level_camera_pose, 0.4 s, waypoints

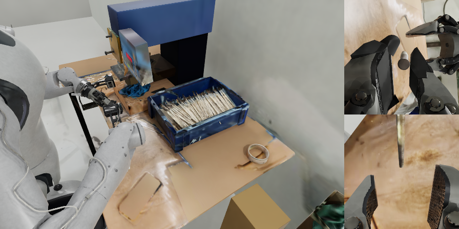R -209 645 622, -29 65 70, 92 0 39, 42. L -266 599 747, 85 29 -44, 8 -90 -42, 7. Camera 751, 0 66 75, 100 0 0
R448661406471565570592500539042 L433650437585529456508410458007

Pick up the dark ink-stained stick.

R448661406468563571592504538043 L414649465590534473511423437000
